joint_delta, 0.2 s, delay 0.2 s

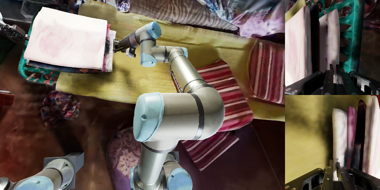R joints 89 -49 89 -135 -49 6, 695 6 50, 6 66 -75, 7 74 67, 9. L joints 107 -33 49 -88 -128 29, 737 479 67, -6 -66 -75, 7 75 -66, 9. Camera 278 -71 836, 17 -11 -98, -2 -99 11

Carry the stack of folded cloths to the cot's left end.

R495507505491514495491 L503512491510488509491
